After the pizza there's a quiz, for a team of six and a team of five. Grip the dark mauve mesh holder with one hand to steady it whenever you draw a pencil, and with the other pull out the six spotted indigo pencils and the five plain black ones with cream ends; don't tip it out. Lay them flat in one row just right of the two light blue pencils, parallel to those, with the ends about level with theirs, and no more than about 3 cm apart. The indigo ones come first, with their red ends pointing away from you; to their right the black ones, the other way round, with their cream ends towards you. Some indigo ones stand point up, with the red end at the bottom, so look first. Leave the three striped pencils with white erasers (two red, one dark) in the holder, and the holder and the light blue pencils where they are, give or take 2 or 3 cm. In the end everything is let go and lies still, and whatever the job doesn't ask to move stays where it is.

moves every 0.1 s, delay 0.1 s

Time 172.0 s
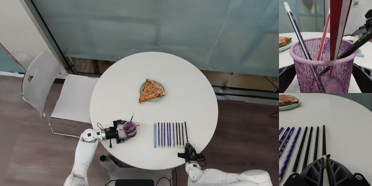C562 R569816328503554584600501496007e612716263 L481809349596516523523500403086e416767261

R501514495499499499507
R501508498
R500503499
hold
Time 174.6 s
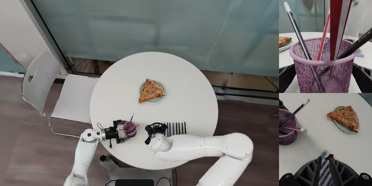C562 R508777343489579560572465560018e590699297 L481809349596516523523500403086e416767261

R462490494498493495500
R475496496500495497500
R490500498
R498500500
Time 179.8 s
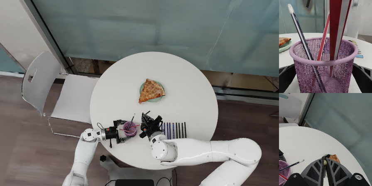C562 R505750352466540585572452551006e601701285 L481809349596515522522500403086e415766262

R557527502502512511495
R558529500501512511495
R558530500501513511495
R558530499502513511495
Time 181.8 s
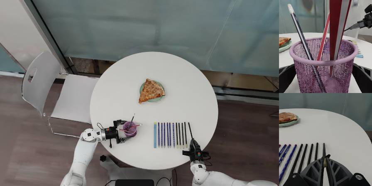C562 R575807330503547588600500496007e614713253 L481808349596515522522500403086e414765263

R501531489491500500494 L500500500500500500523
R501525493495500499494 L500500500500500500523
R501518495497500499514 L500500500500500500518
R501513496499500500507
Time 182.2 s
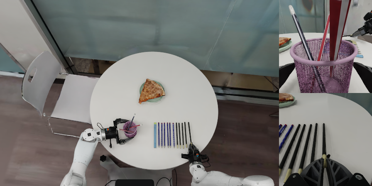C562 R575817327503554584600499496009e613715257 L481808349596515522522500403106e414765263

R502507497
R501504498
R501502499
hold
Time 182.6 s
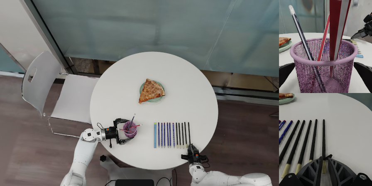C562 R575819327503554584600500496014e613716259 L481808349596515522522500403107e413765263

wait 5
R499496499 L495500499499499501500
R498491499 L490500498
R500478502500500500518 L478498494
R502466504500500500518 L469495492
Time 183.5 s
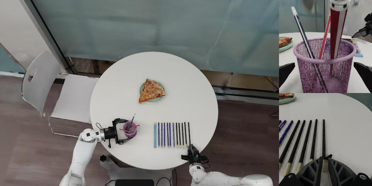C562 R575816326503556583600499496021e614714253 L477808348596516522523499403107e411764261

R505459507501500501540 L460492491
R507457510502500501540 L457490490
R511459511502501500540 L457489490
R511461512502501500540 L459488490
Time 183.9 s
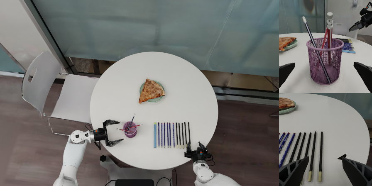C562 R578801327503556583600499497076e615707237 L461803344596516523523499403107e403760258

R509471510502500500533 L471491493e479485495
R507480508502500500517 L481494496e482486498
R503490505 L492499496
R500495503 L497500499
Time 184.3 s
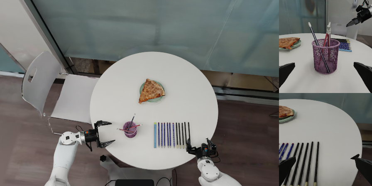C562 R581793330503555583600499496108e614704228 L452800342596516523524499403107e397756256

R499498502
R500498502
R500498502
R500498502
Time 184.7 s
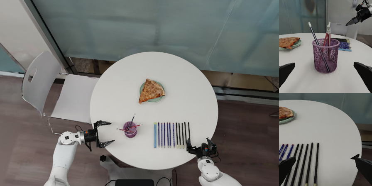C562 R581793330503555583600499496108e614704228 L452800342596516523523499403107e397756256

R500498501
R500498501
R499498501
R500498501
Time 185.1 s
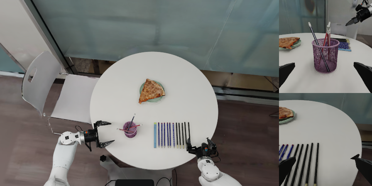C562 R581793330503555583600499496108e614704228 L452800342596516523523499403107e397756256

R500498501
hold
hold
hold
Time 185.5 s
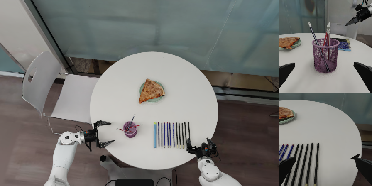C562 R581792330503555583600499496108e614704228 L452800342596516523523499403107e397756256

hold
hold
hold
hold
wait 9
done
